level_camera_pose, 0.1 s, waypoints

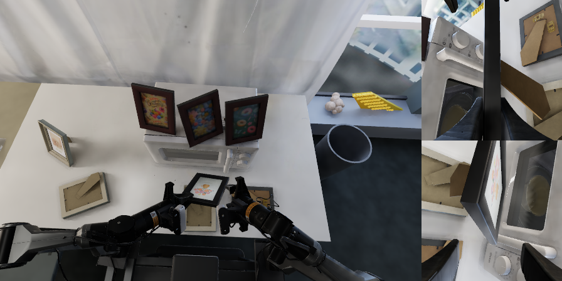R 75 717 146, -39 78 49, -10 -56 82, 57. L -58 738 142, 72 50 49, 1 70 -72, 13. Camera 992, 2 90 43, 100 -2 0
R519679286461578549490444582057 L485684286572550549501570428013

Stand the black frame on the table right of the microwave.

R518678287461578549489443581056 L485686286570550550500570429000
